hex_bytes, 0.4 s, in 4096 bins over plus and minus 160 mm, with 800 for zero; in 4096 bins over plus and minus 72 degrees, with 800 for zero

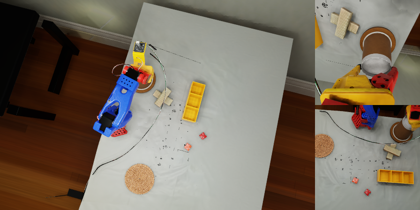R -45 695 210, 17 93 32, -98 12 15, 63. Camera 800, 0 99 14, 100 0 0

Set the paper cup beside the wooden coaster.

7497B262C7FE8068007CC
